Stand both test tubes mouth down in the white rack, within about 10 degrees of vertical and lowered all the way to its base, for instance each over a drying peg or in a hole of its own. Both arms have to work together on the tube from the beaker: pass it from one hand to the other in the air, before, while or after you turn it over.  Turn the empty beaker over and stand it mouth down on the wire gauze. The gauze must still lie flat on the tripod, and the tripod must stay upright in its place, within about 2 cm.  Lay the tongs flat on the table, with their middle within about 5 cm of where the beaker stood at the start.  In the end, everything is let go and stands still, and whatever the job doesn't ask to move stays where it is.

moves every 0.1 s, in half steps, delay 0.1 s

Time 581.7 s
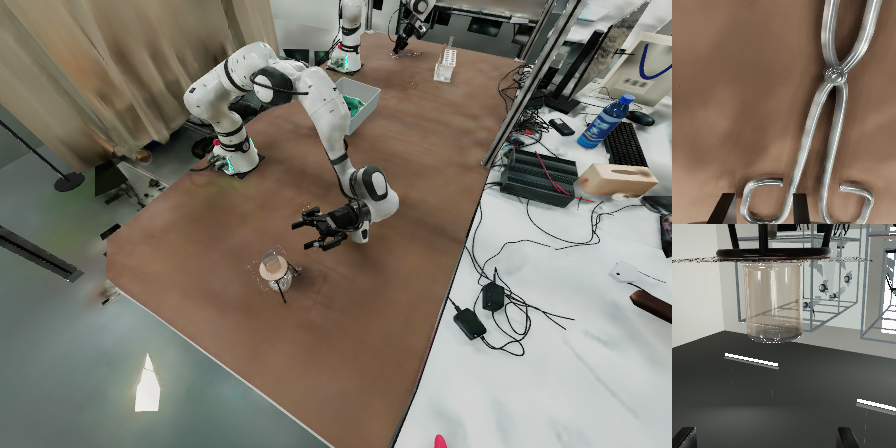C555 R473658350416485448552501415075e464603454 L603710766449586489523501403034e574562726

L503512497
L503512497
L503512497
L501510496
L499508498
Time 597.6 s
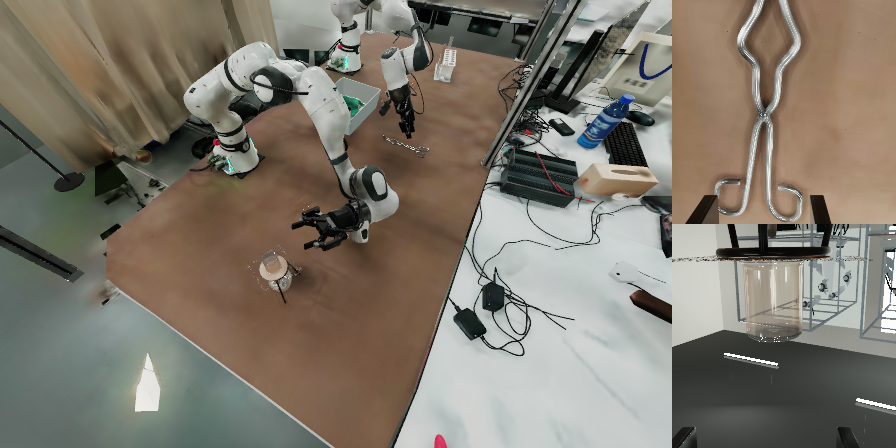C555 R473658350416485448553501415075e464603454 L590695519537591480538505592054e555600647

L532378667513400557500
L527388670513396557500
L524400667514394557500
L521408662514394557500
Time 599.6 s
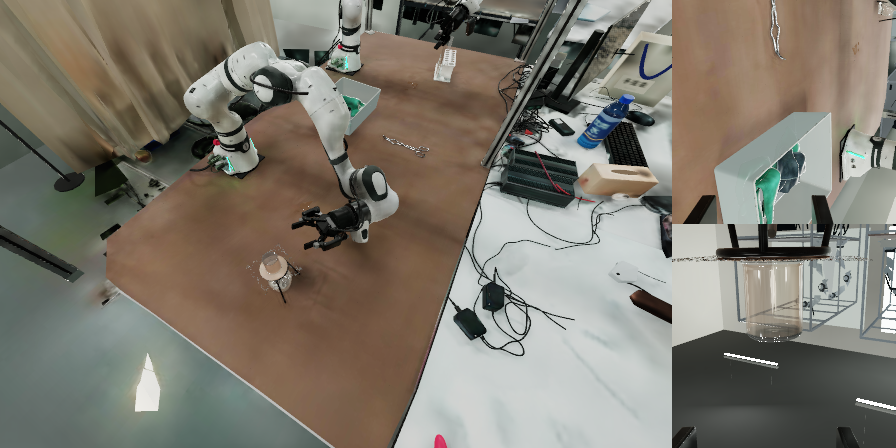C555 R473658350416485448553501415075e464603454 L624642625438547438477413456054e569559711

L526496634496398571500
L528500635494398573500
L530506635490398572500
L532510636486398571500
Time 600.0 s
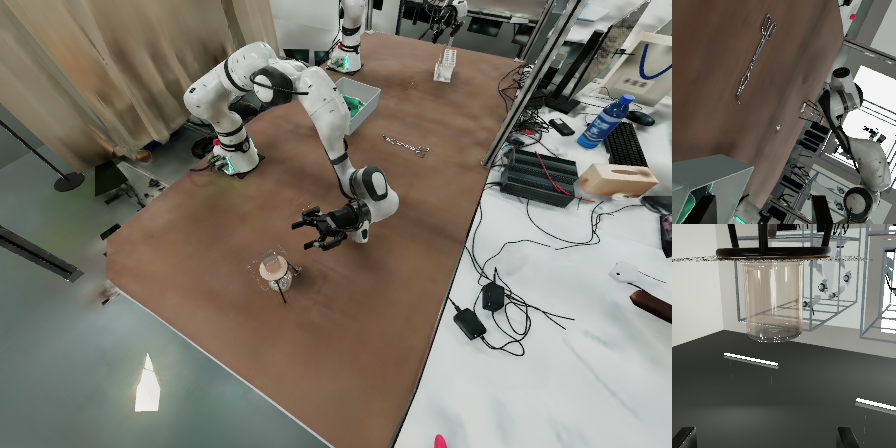C555 R473658350416485448553501415075e464603454 L632644645462526411532414460054e563555720

L534518636480398569500
L538526637479398567500
L539534640476398564500
L540540642472398563500
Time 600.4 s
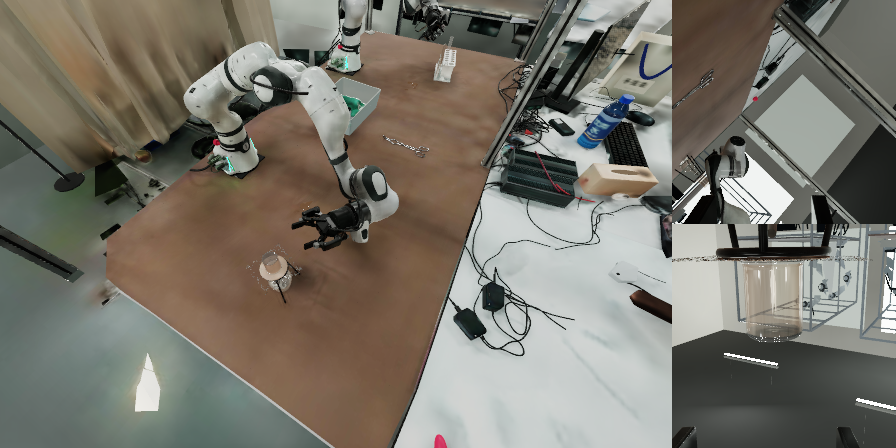C555 R473658350416485448553501415075e464603454 L640649668509508401575434501054e558552727

L540546644468398560500
L539552648465398557500
L539560650462398552500
L538568652461398550500
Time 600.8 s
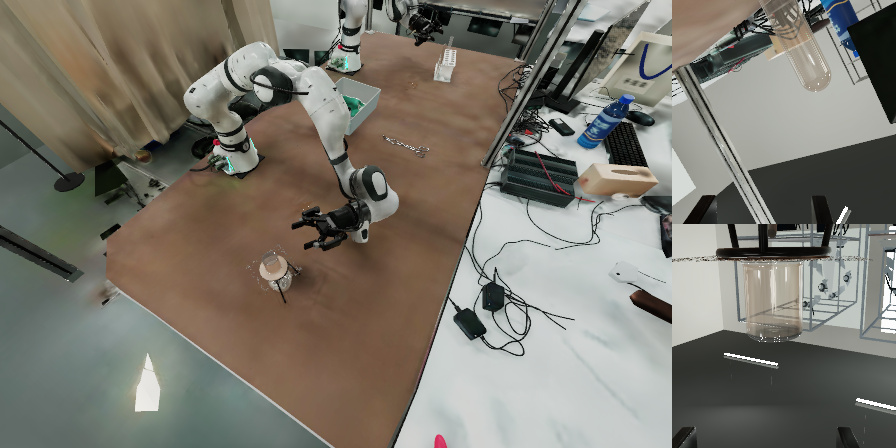C555 R473658350416485448553501415075e464603454 L648656686550500413579458545054e557552730

L533574647460404544500
L528580641460408537500
L523578623466422530500
L517572605471434524500
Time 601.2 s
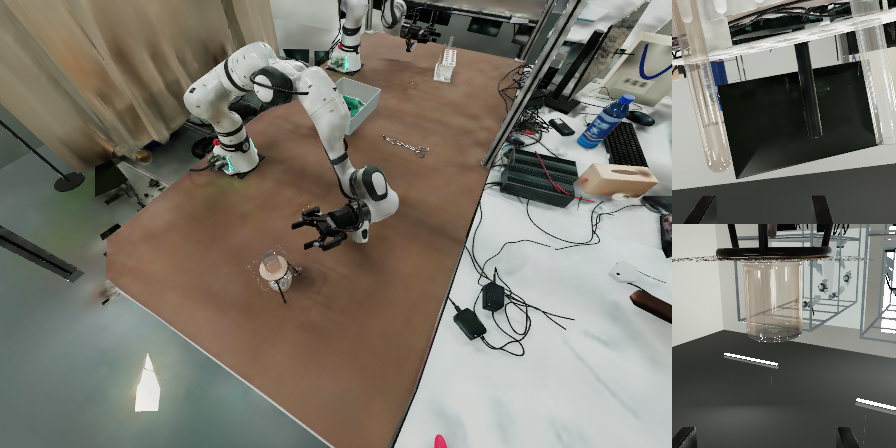C555 R473658350416485448553501415075e464603454 L655666707584500446553486584054e559554732

L510552577478452515500
L502536556483464510500
L497520538490476506500
L493510529495484505500
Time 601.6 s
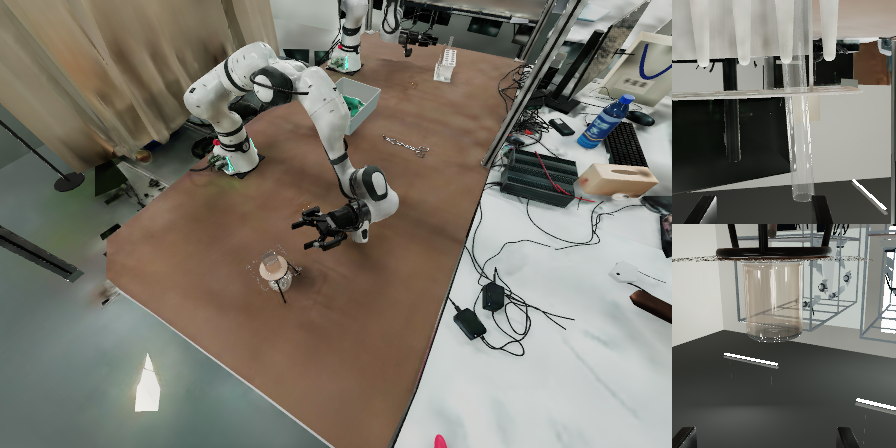C555 R473658350416485448553501415075e464603454 L658674716594502466534499594054e564557734

L490502524497488503500
L490500522497490503500
L491500520497490503500
L491500520497490503500
L491500520497490503500
L491500520498490501500
L489500520498490501500
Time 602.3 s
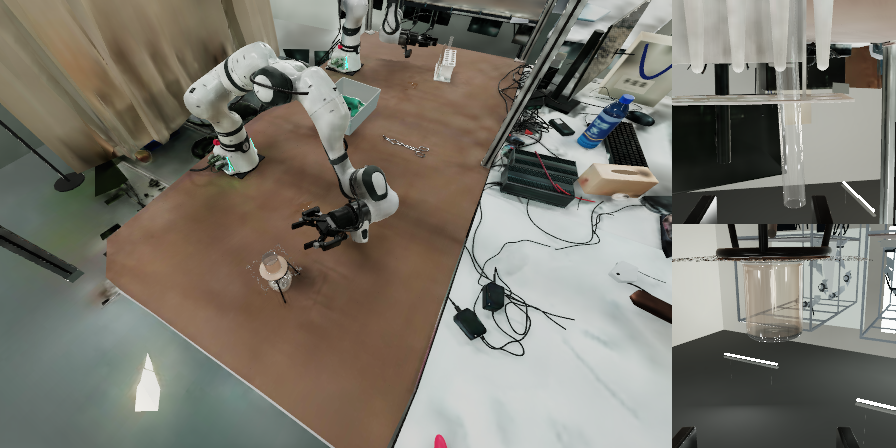C555 R473658350416485448553501415075e464603454 L658675717595503468532500595054e565557734

L489500520498490501500
L489502520499490504500
L489502520499490504500
L489502520499490504500
L496506517497490503500
L502508517497490503500
L517516506497494503500
L535526499497496503500
L555536493495496505500
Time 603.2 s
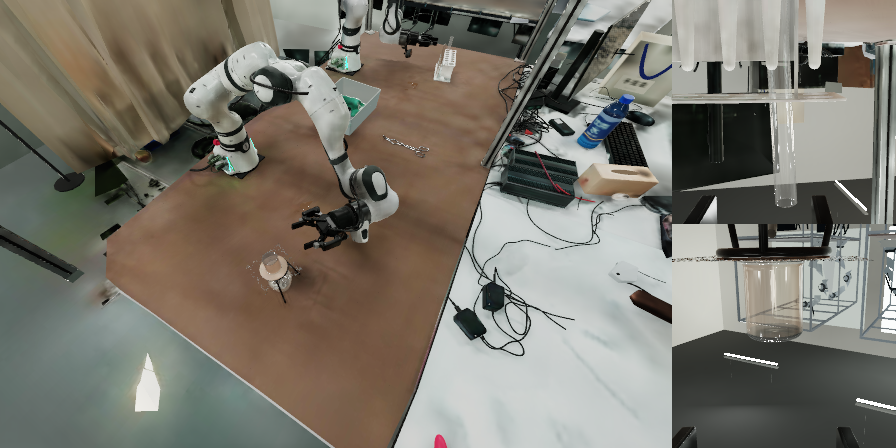C555 R473658350416485448553501415075e464603454 L659675718595502470530501595054e565558734

L570546491495496505500
L572548491495496505500
L568546492497496505500
L554538497499496506500
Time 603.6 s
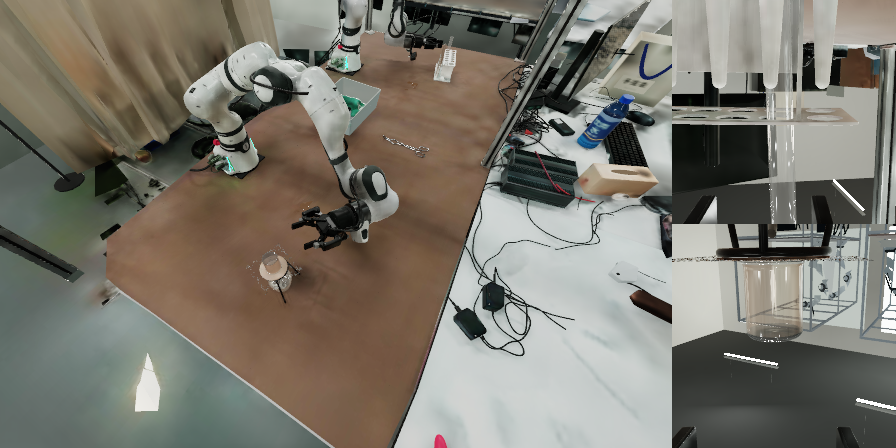C555 R473658350416485448553501415075e464603454 L668678715595501470530503595054e571562734

L545530501499496506500
L534522502499496504500e516516508
L530518505499496504500e512512509
L523516508501496504500
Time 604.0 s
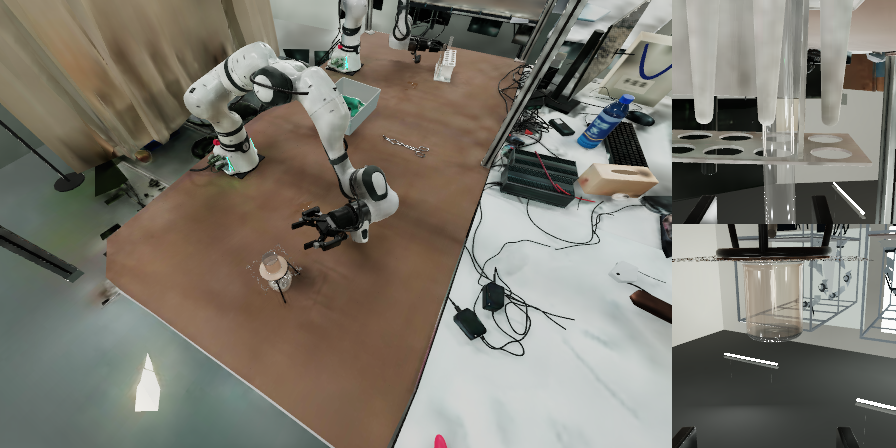C555 R473658350416485448553501415075e464603454 L675681713595502469530504595054e576565735

L519516513501494504500
L515514516501494504500
L511514515501494504500
L506512516501494504500
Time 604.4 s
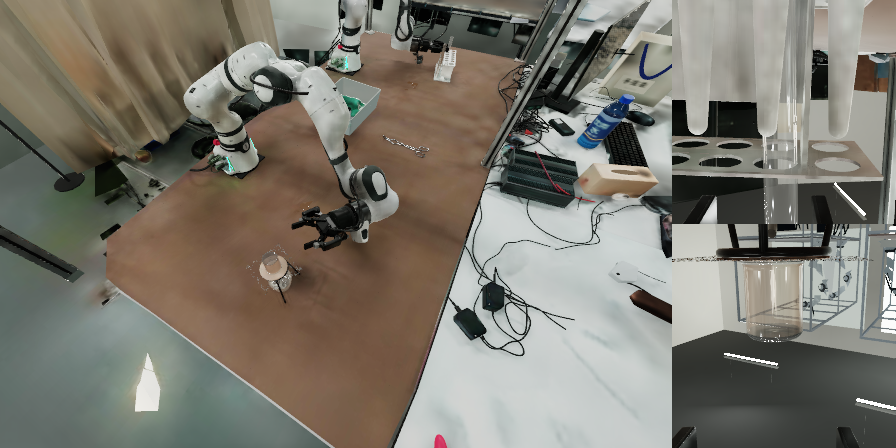C555 R473658350416485448553501415075e464603454 L678682712595502469531504595054e577566735

L502512517501494504500
L502512517501494504500
L500512516501494504500
L500512516501494504500
L500512516501494504500
L500512516501494504500
L500512516501496504500
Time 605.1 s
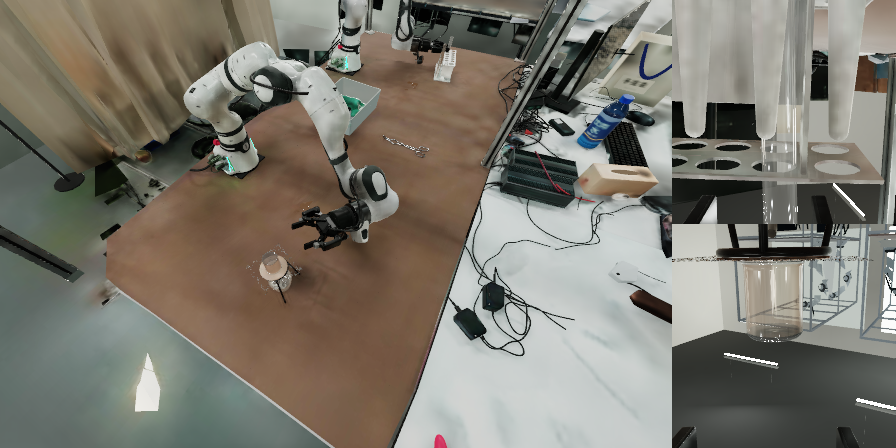C555 R473658350416485448553501415075e464603454 L678682712595502470530505595054e577567735

L501508513
L499506510
L500504508
L500504506
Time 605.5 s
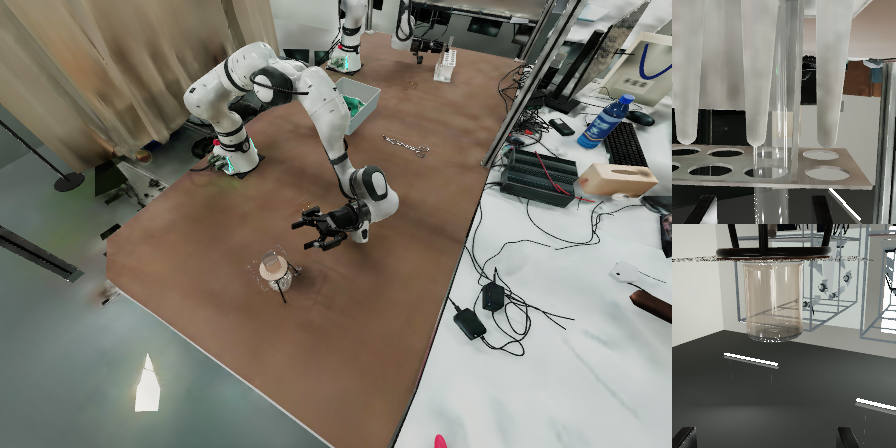C555 R473658350416485448553501415075e464603454 L678683713596503471529505596054e577567735

L500504506
L500504506
L500502506
L501502504
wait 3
L500500500500500500460
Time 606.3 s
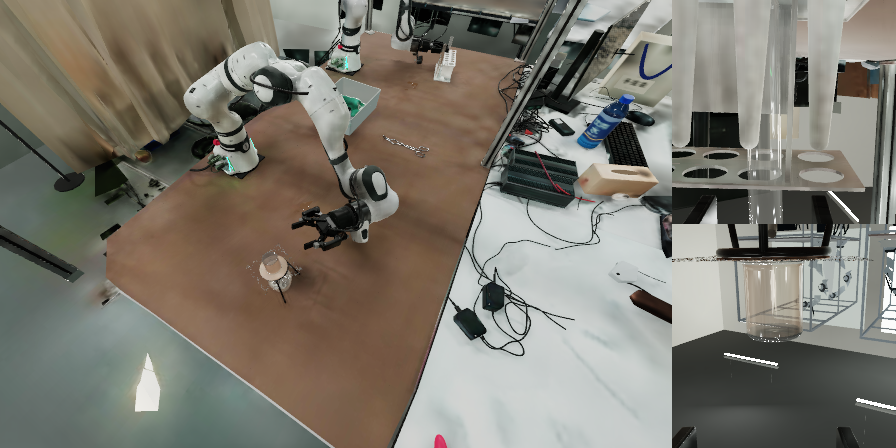C555 R473658350416485448553501415075e464603454 L678683714596504471529505596054e577567735

L500500500500500500460
L500500500500500500460
L500500500500500500462
L500500500500500500478
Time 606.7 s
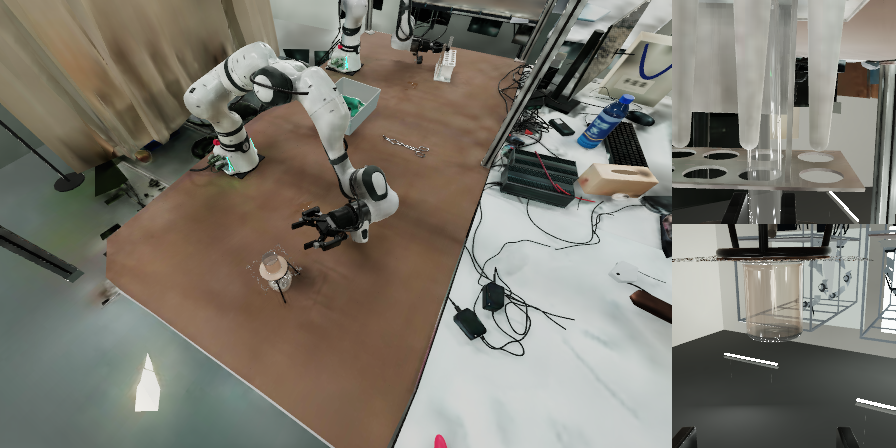C555 R473658350416485448553501415075e464603454 L678683714596504471529505596020e577567735

L500500500500500500482
L500500500500500500482
L500500500500500500482
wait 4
L498496500
L494492500
L490480499
L486466499
L485444500
L484422500
L482404499
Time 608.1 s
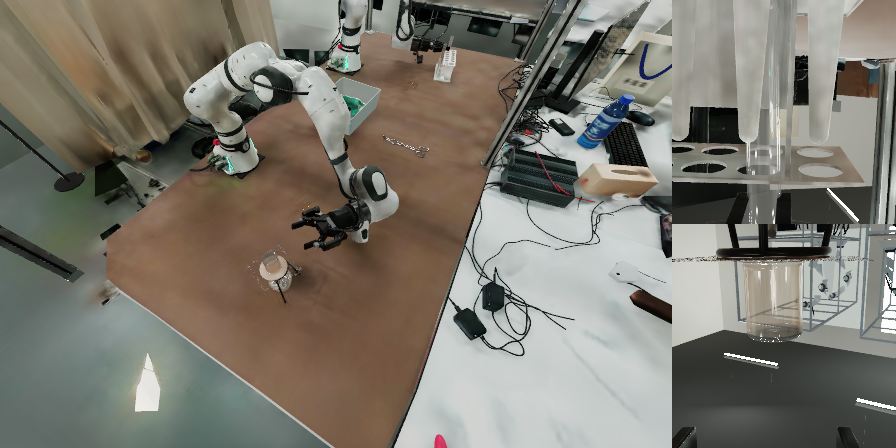C555 R473658350416485448553501415075e464603454 L678682714596503471529505596018e576565735

L480394499
L476392498
L473394499
L473398499
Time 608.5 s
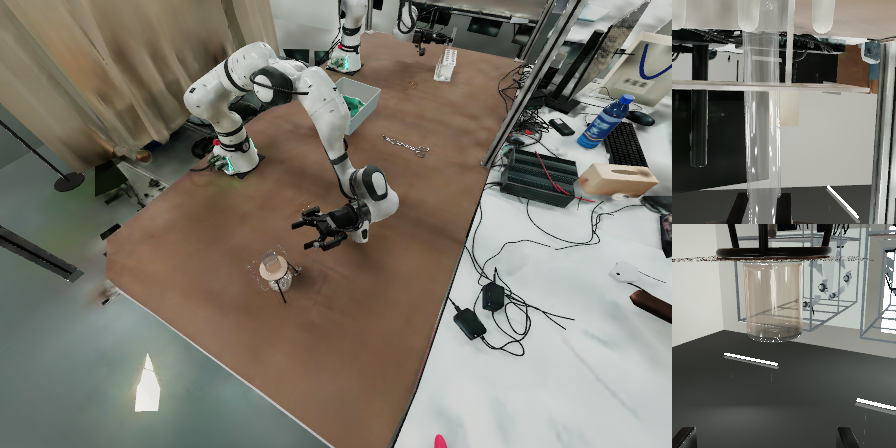C555 R473658350416485448553501415075e464603454 L679670715596503471529505596018e567558731

L473400499
L473406499496498501490
L473410499491498502490
L470428503471500509490
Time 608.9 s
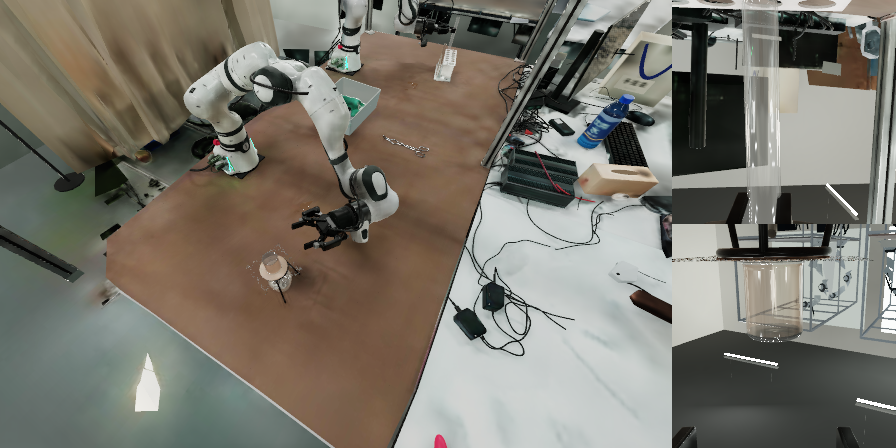C555 R473658350416485448553501415075e464603454 L679658715596503471528507596018e557552727

L469444507451500514490
L468462513431502522490
L467476514419502525490
L466484518411504527490
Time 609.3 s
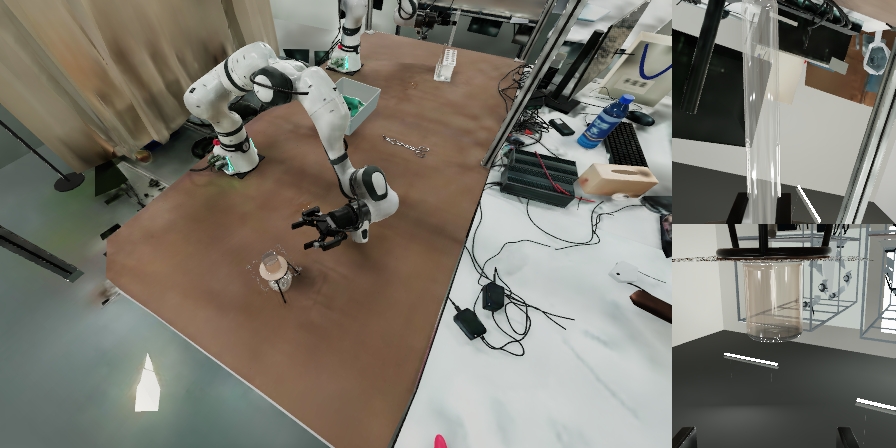C555 R473658350416485448553501415075e464603454 L678651717596503472526535590018e550549724

L466486518408504528490
L466484518407506526490
L465480518407506526490
L465480516407504524490
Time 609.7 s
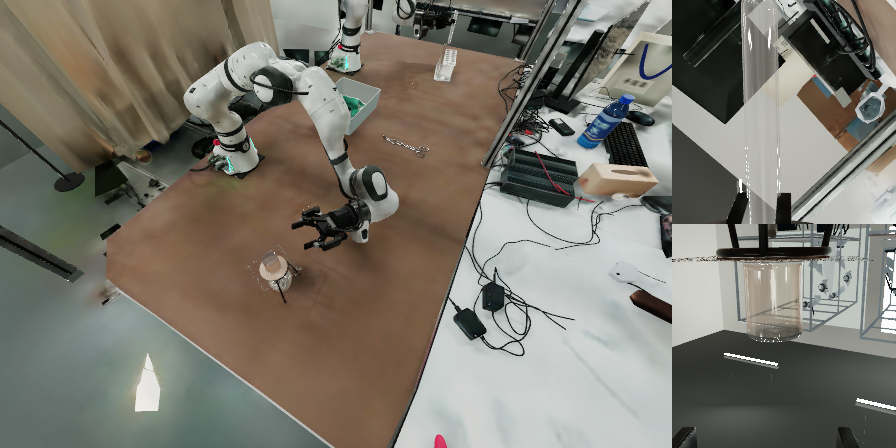C555 R473658350416485448553501415075e464603454 L676652720595504470516577561018e549549725

L463482515407504524490
L463486509409504525490
L462492505413502526490
L461502500417500525490
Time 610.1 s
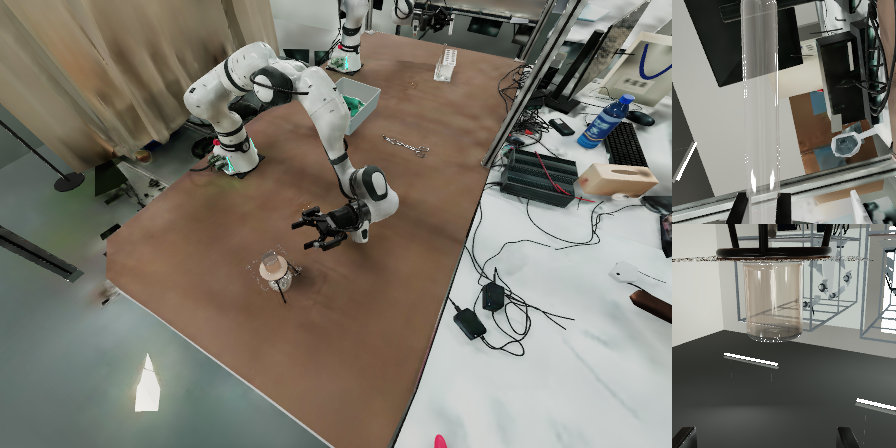C555 R473658350416485448553501415075e464603454 L674652723595502470503599516018e549549726

L458508496422500524490
L456516493426498525490
L457522491428496525490
L459526492430492526490
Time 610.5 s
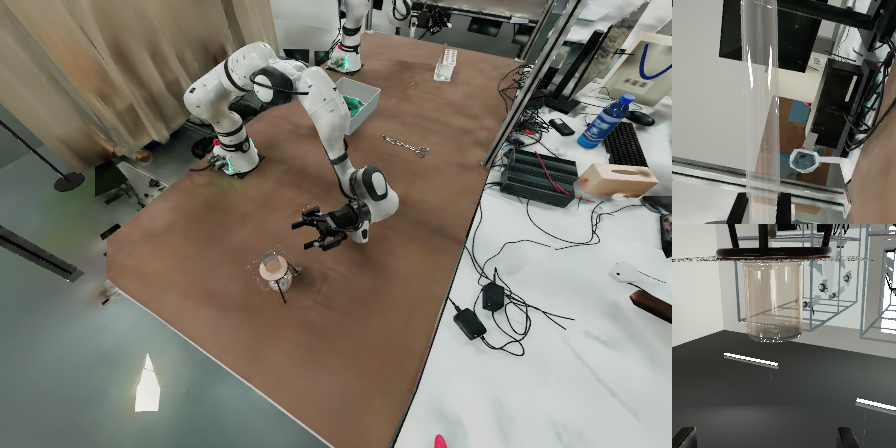C555 R473658350416485448552501415075e464603454 L670656723595504470488596474018e549549727

L463530493430492526490
L464532489429492528490
L467536485429492528490
L468540486431490528490
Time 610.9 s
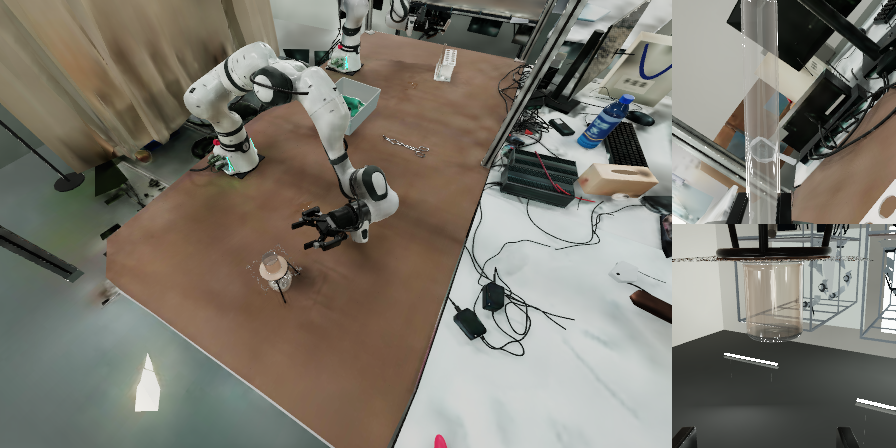C555 R473658350416485448552501415075e464603454 L666661722596507471476577440018e549549727

L468544486431492530490
L468546486431492530490
L470546488431492530490
L472544489435492529490
